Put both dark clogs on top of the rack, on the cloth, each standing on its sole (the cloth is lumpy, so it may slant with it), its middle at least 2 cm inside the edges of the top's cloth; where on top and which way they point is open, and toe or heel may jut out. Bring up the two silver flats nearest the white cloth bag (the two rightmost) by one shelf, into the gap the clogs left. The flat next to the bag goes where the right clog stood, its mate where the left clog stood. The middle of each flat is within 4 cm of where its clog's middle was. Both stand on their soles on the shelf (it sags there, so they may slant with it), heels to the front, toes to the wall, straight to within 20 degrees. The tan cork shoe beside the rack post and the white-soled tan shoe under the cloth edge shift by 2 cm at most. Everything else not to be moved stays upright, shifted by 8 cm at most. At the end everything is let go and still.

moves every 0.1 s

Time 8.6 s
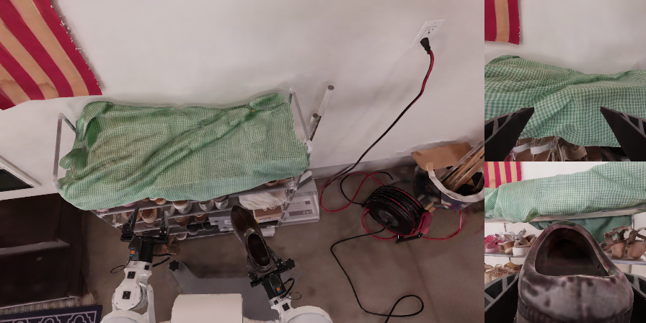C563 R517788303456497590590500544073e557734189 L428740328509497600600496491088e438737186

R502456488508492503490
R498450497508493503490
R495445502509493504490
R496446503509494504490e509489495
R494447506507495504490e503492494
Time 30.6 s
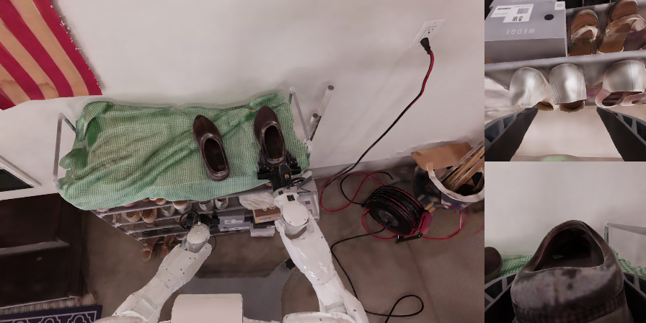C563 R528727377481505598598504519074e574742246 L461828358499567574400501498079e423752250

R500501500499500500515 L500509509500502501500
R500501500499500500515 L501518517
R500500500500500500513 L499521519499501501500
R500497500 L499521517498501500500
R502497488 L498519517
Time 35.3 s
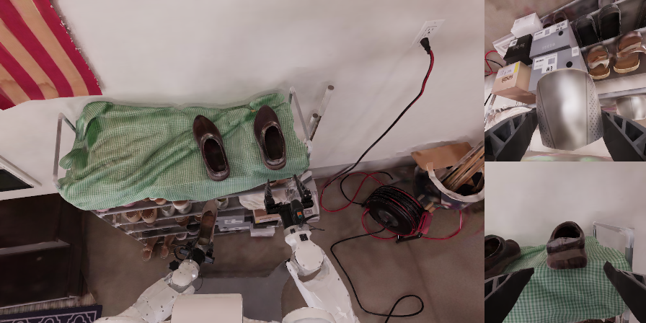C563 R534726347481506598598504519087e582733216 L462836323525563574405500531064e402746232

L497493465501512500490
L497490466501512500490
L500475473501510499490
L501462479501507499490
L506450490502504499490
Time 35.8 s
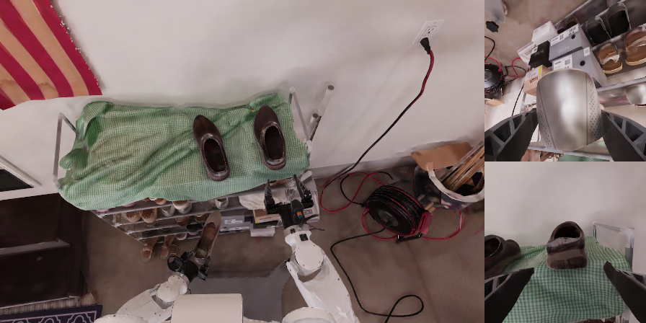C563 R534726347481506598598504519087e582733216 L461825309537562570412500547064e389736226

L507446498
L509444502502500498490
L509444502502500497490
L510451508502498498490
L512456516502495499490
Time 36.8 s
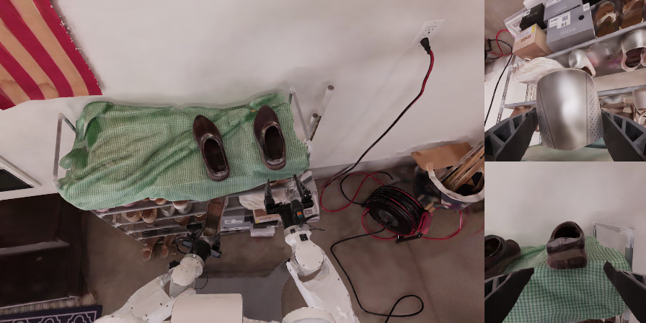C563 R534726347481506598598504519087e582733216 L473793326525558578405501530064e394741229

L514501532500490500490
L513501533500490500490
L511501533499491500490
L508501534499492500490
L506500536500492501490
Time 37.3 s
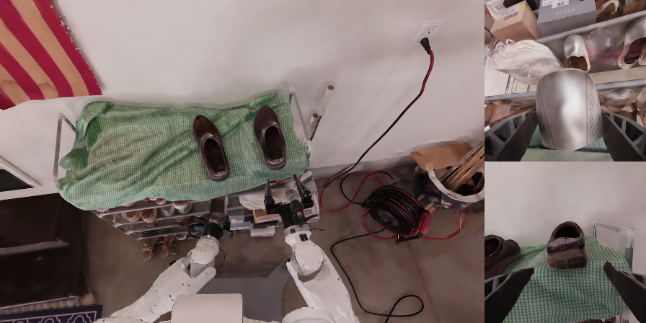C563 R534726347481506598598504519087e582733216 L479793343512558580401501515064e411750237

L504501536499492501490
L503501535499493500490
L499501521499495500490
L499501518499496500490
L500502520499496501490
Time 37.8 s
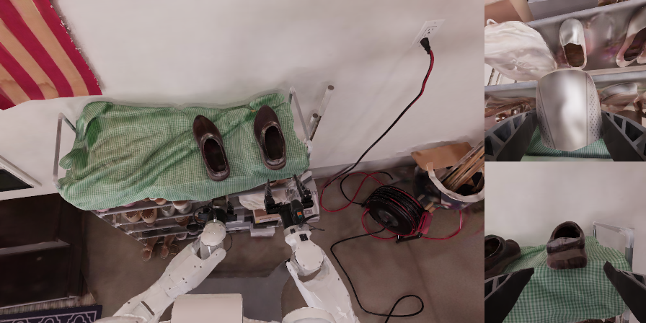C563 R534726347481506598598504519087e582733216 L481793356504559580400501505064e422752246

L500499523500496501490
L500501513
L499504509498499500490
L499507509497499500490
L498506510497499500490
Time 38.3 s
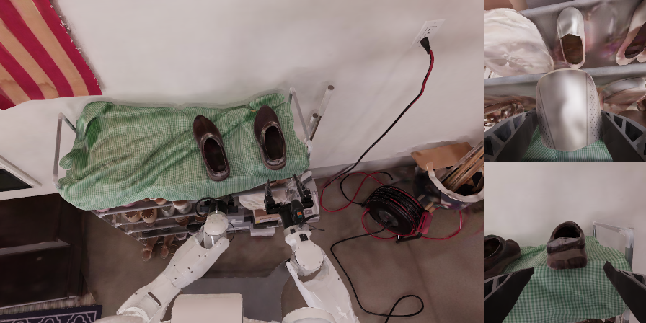C563 R534726347481506598598504519087e582733216 L481794362501561579400500502064e427752252

L499506507
L499505507498499500490
L500504507
L499503507498499500490
L499505506
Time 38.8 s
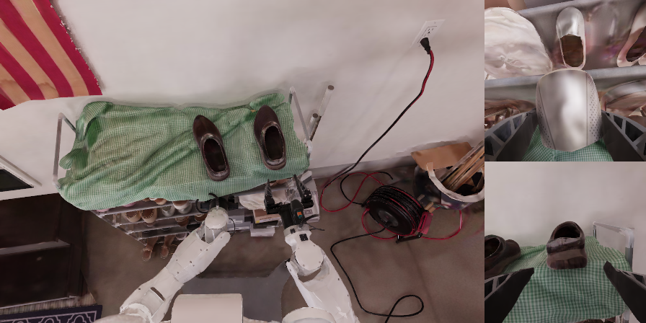C563 R534726347481506598598504519087e582733216 L481797366501564577400500501064e429751255

L499503503
hold
hold
hold
L499501500499500500514
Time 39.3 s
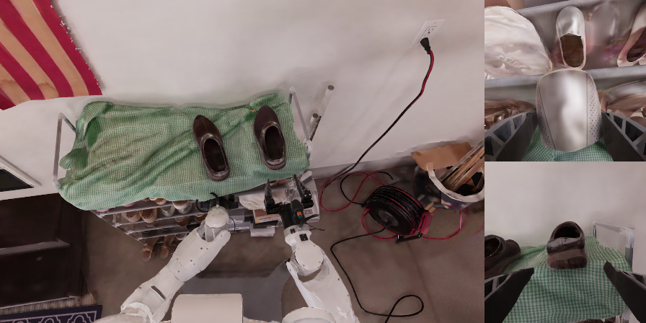C563 R534726347481506598598504519087e582733216 L481797366501564577400500501064e429751256

L499501500499500500514
L499501500499500500512
hold
hold
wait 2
L501499487
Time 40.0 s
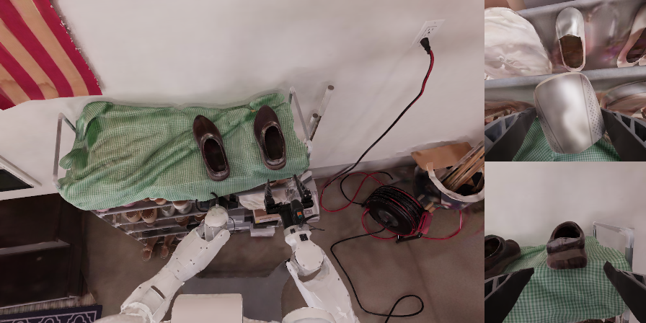C563 R534726347481506598598504519087e582733216 L480797366501565576400500501076e429751256

L502497473
L503499465
L503499465
L501507469499501500500
L501515472498502500500
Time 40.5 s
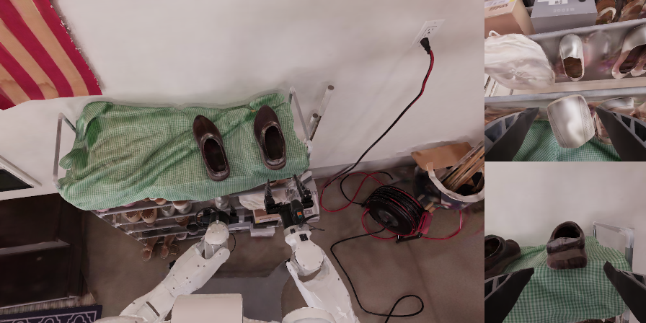C563 R534726347481506598598504519087e582733216 L481797351501565576400501501076e425753245

L498525481498503500500
L498530488497503500500
L495534494496502501500
L497534497497503501500
L496532505498502501500
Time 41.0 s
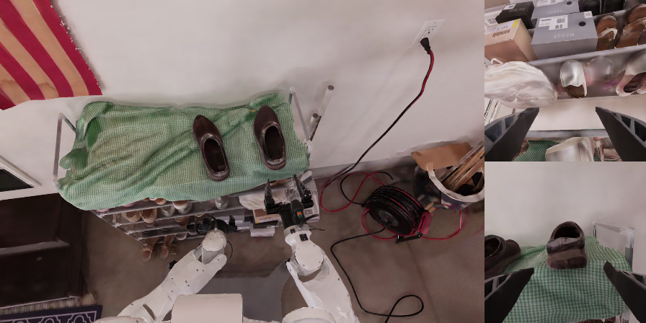C563 R534726347481506598598504519087e582733216 L480813346505569572400501506076e423753244

L496531512498502501500
L498524518
L497518518
L498513516
L499508508
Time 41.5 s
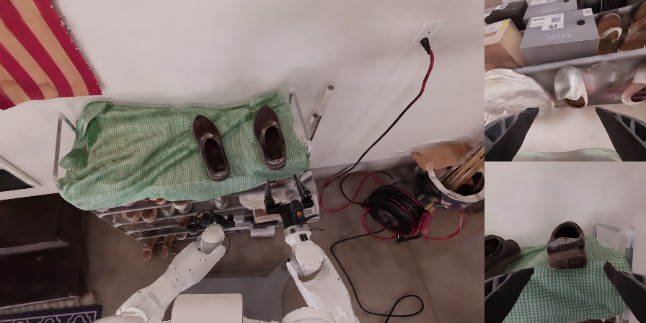C563 R534726347481506598598504519087e582733216 L478823354505570571400500507076e426752251

L500506507
L501506508
L500505508
L500505506
L501505506
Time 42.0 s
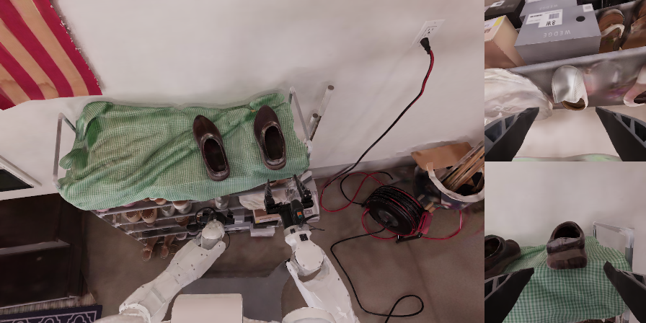C563 R534726347481506598598504519087e582733216 L478826357505570571400500507076e428751254

L500504506
L500504505
L500504505
L501502502
hold
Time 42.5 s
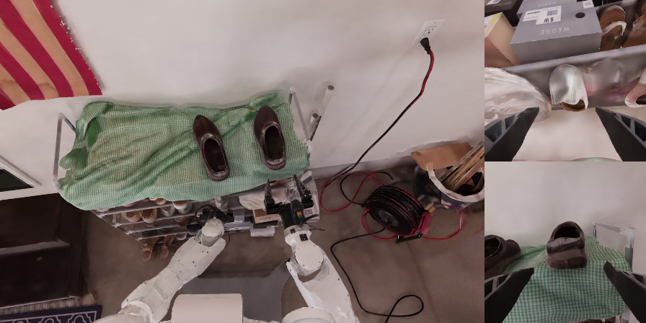C563 R534726347481506598598504519087e582733216 L478827360505570571400500507076e430750257

hold
hold
L504511509498504500500
L505521517497508500500
L501522521498505501500
L499523518
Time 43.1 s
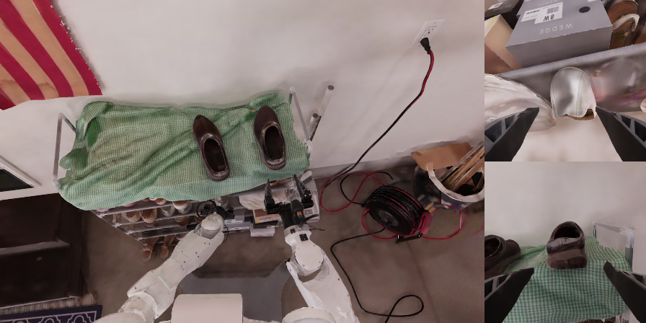C563 R534726347481506598598504519087e582733216 L480834367511572569401501514076e435747265

L502521517
L500520517
L497513509499500501460
L495506501499500502460
L496504498499500501474
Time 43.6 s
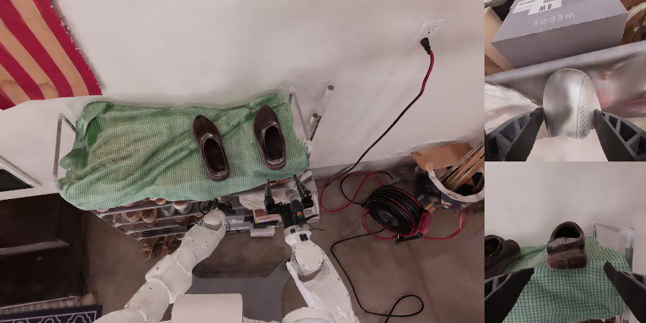C563 R534726347481506598598504519087e582733216 L481840372511572569401501514056e447741274

L499502498499500500482
L498502498499500500482
L498502498500500500483
L501502486
L502502473
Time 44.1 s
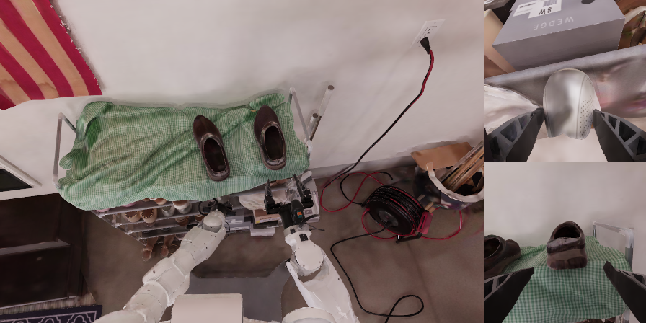C563 R534726347481506598598504519087e582733216 L481839370510572569401500514055e444743272

L506501467
L507501468
L507500480
L504500492500500500516
L502500498500500500517
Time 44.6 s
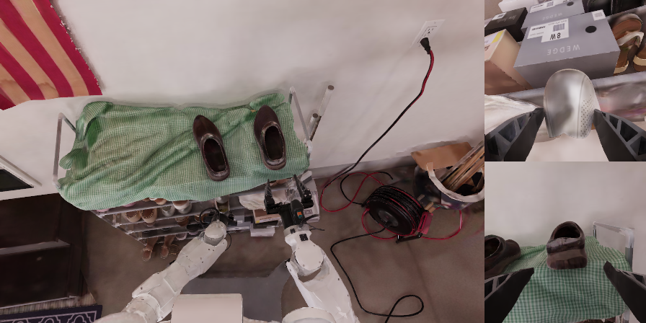C563 R534726347481506598598504519087e582733216 L482840360510572569401500514057e437749262

L501500499499500500513
hold
L501498501
L501497502
L500498501
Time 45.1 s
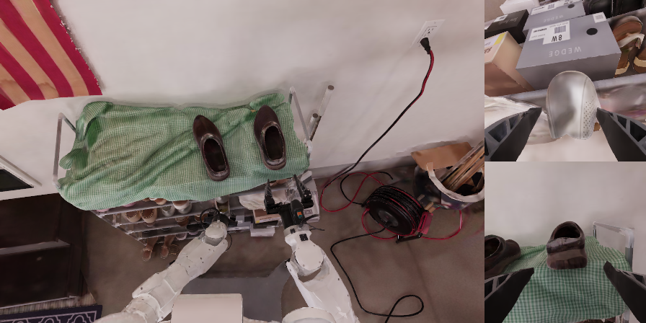C563 R534726347481506598598504519087e582733216 L483840359510573568401500514070e438749263

L499502504502495500500
L498506507504490500500
L500508506505488499500
L497509506504487500500
L496507502501492501460
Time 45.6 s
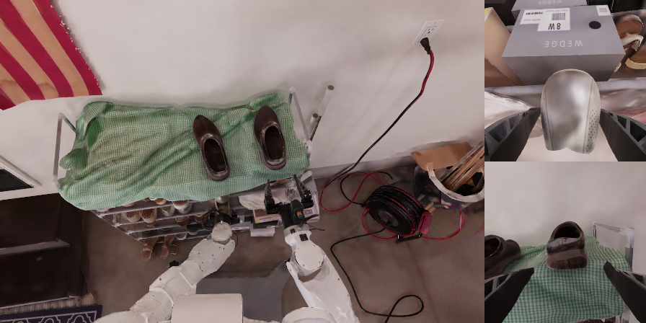C563 R534726347481506598598504519087e582733216 L482842363498567574400501497064e450745267

L498503500500498501460
L497502499500500501460
L497502499499500501460
L497502499499500501460
L497498498501500500490
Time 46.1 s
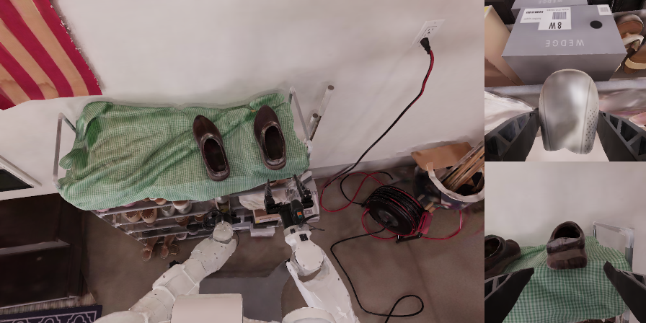C563 R534726347481506598598504519087e582733216 L482842363497567574400501496057e451745267

L497495497
L501488494503500500490
L506482493505501500490
L508487495504501499490
L506494499
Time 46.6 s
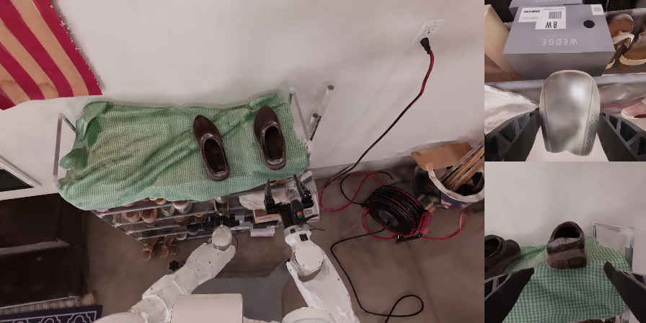C563 R534726347481506598598504519087e582733216 L481839359496564576400500495057e444749261

L504496502
L504497502
L504497502
L503498501
L502498501
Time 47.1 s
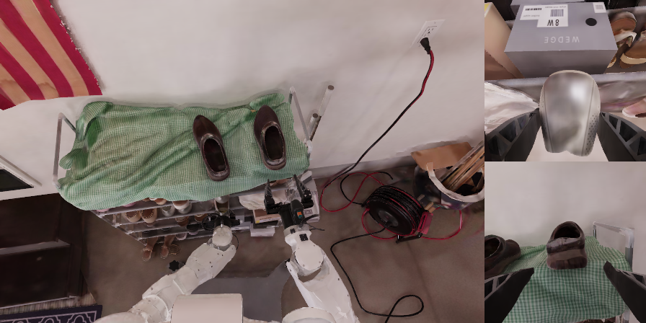C563 R534726347481506598598504519087e582733216 L482838360497564577400500495056e444749260

L501499501
hold
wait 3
L500499485500503500490
L500499471500506500490
L498502462500506500490
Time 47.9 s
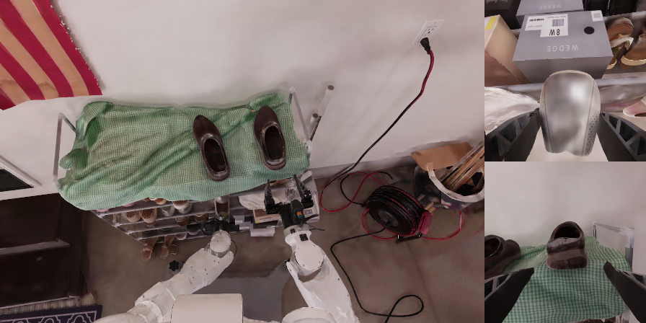C563 R534726347481506598598504519087e582733216 L481838353501563577400500501056e437751255

L500499464500506500490
L500498465500507500490
L498498465500508500490
L496498464500509500490
L496497464500510500490
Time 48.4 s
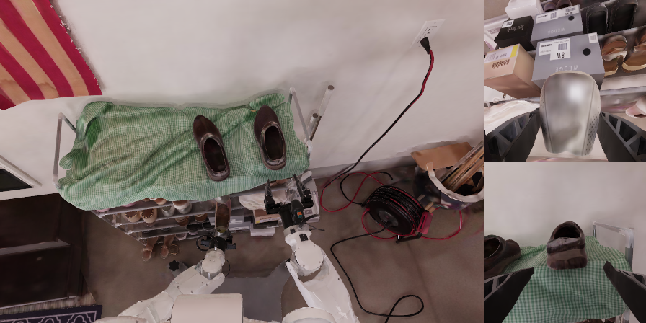C563 R534726347481506598598504519087e582733216 L480837335511563577401500515056e422753243

L495497464501511500490
L494497464501512500490
L493496464500512500490
L494494465500512499490
L499484469501511499490
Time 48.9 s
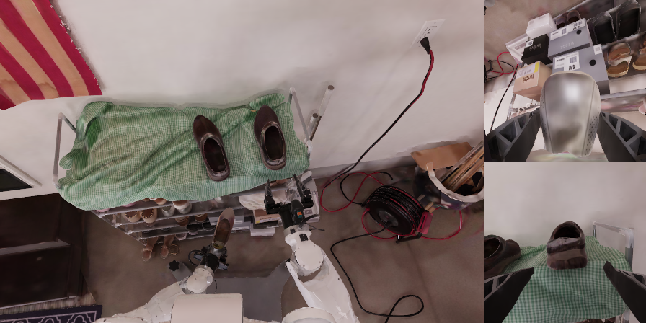C563 R534726347481506598598504519087e582733216 L478834317527562573406500535056e406748234

L501476471501510499490
L510462482502506499490
L514452491502503499490
L520445497502501497490
L517447499502500498490
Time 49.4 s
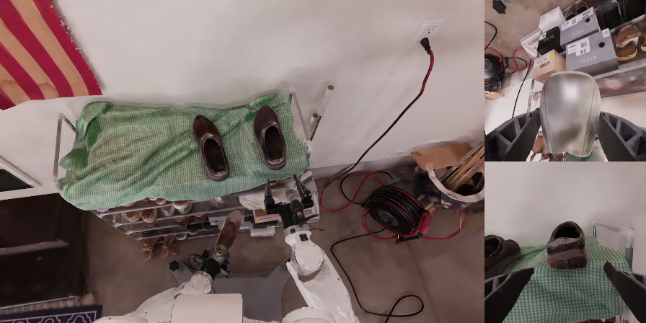C563 R534726347481506598598504519087e582733216 L483813311534560573409500542056e397743231

L518448502503500498490
L519448504503499498490
L518459512502497499490
L518469519501495498490
L515482527501492499490
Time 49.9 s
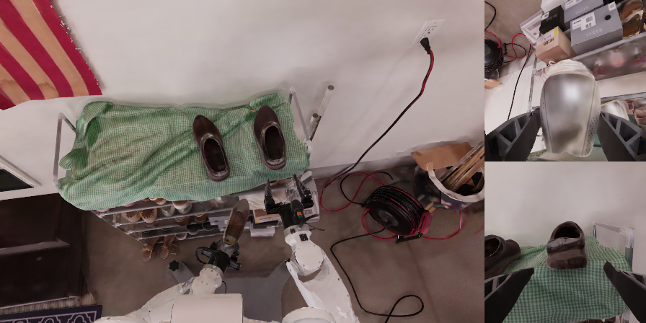C563 R534726347481506598598504519087e582733216 L491795315532557576408500539056e400745231

L514489531501491500490
L513497533500491500490
L511500534500491500490
L510502534500491500490
L510502533499491500490
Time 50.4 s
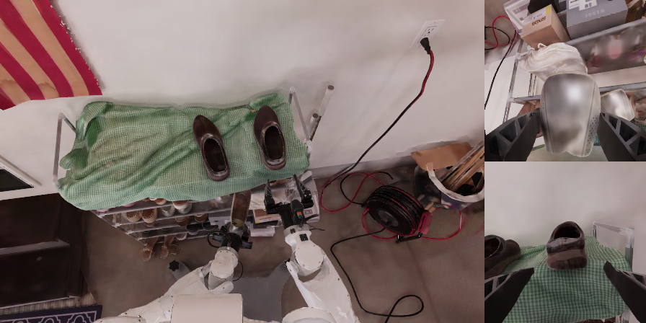C563 R534726347481506598598504519087e582733216 L499792333519556581403501523056e419752239

L508502534499491501490
L507502534499492501490
L505503535499492501490
L504502535498493500490
L502502535498493500490
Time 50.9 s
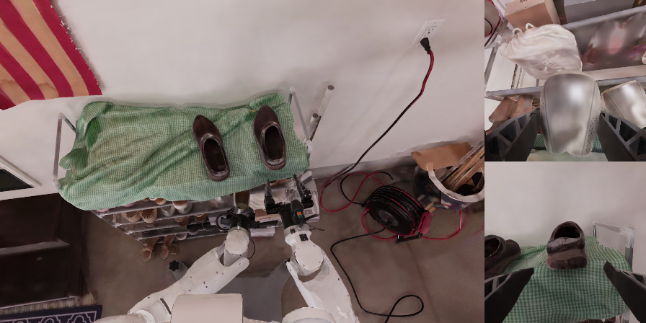C563 R534726347481506598598504519087e582733216 L503792350508558581400501509056e434753249

L501502535498493501490
L500502521499496501490
L499502519499496500490
L499504520498496500490
L500500522498496500490
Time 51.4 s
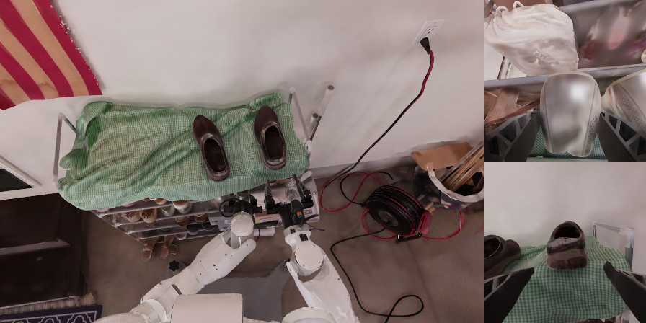C563 R534726347481506598598504519087e582733216 L504793363501560580400500501056e443750258

L499501513
L499505509498499500490
L499508508497499500490
L499506509497499500490
L499505507
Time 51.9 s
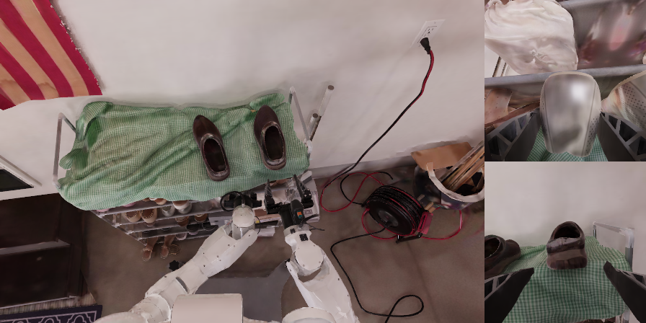C563 R534726347481506598598504519087e582733216 L504795367500562578400500500056e446748262

L499505506498499500490
L499506506
L499505506497499500490
L498506505497499500490
L499504503
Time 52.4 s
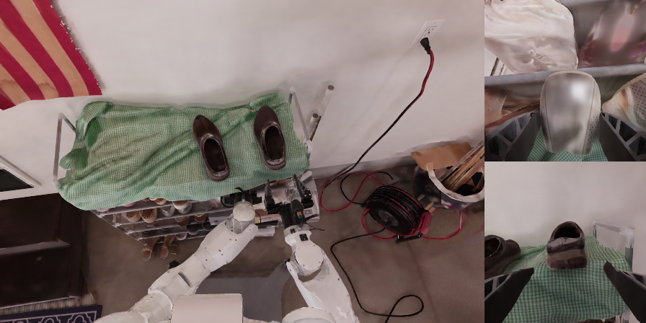C563 R534726347481506598598504519087e582733216 L504796370499565576400500499056e448747265

L498503500
L498503499
L498503499
L498503499
L498503499
L498502499
L499502499
L499502499
L499502499500500501522
L499502499500500501522
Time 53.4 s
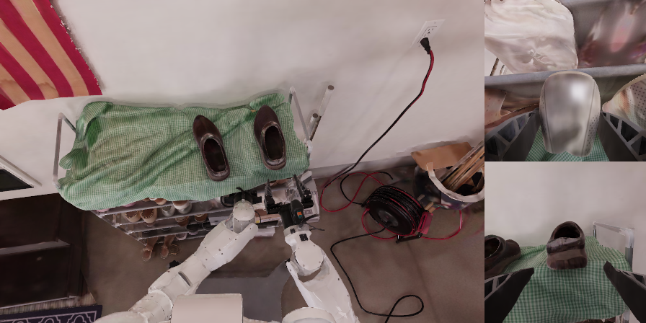C563 R534726347481506598598504519087e582733216 L503797371499565576400500498066e449746265

L499502499500500500519
L502498501
L502497501
L502498501
L501498500
L501495487
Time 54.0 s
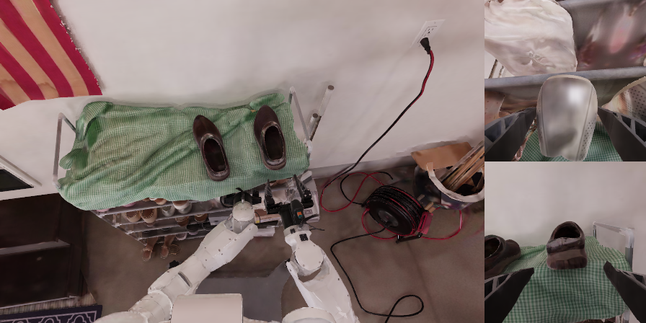C563 R534726347481506598598504519087e582733216 L503797370499565576400500498077e448747264

L501492474
L501496479
L501495483
L499494481
L500496479
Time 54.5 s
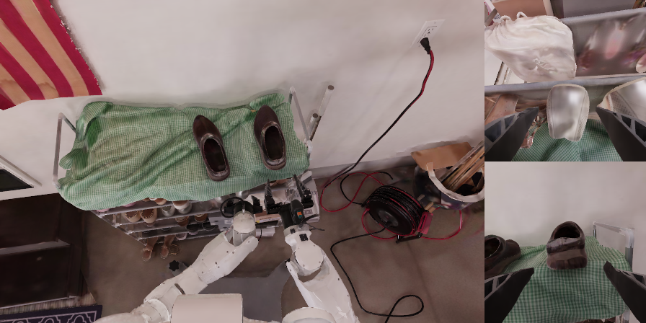C563 R534726347481506598598504519087e582733216 L504794360499565576400501498077e445750258

L500497489
L499497491
L499497489
L500498489
L500498491
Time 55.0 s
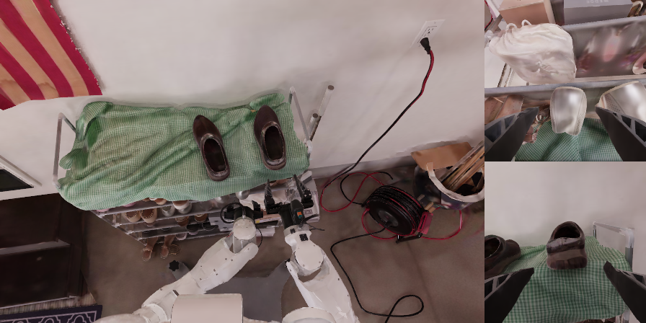C563 R534726347481506598598504519087e582733216 L504793354499565576400501498077e444752253

L499498493
L499499493
L499499492
L499499493
L499500496
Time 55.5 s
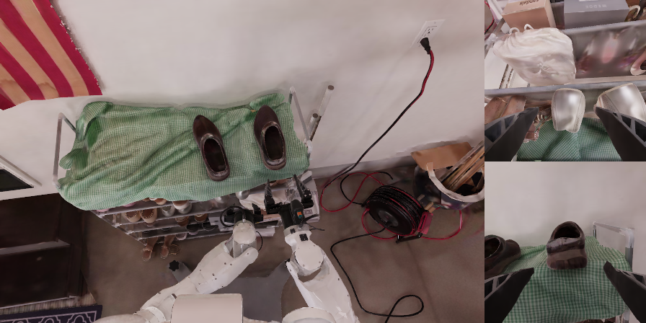C563 R534726347481506598598504519087e582733216 L504792351499565576400501498077e443752251

hold
hold
hold
hold
hold
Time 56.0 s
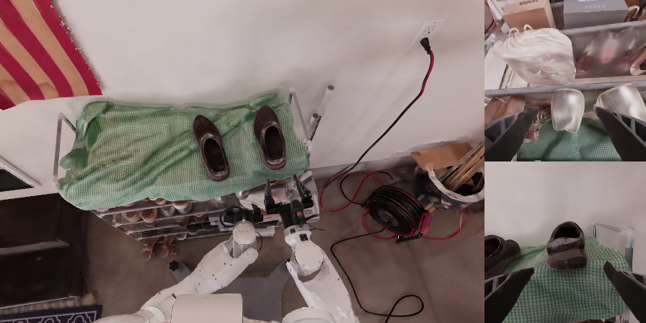C563 R534726347481506598598504519087e582733216 L504792350499565576400501498077e443752251

hold
hold
hold
hold
hold
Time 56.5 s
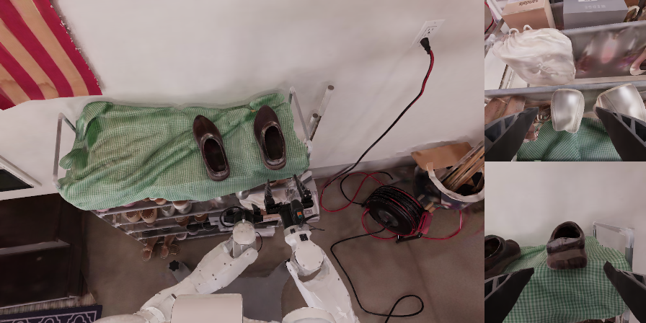C563 R534726347481506598598504519087e582733216 L504792350499565576400501498077e443752251

hold
hold
hold
hold
hold
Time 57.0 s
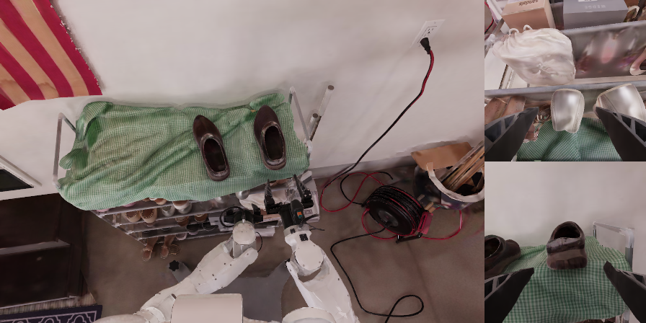C563 R534726347481506598598504519087e582733216 L504792350499565576400501498077e443752251

done
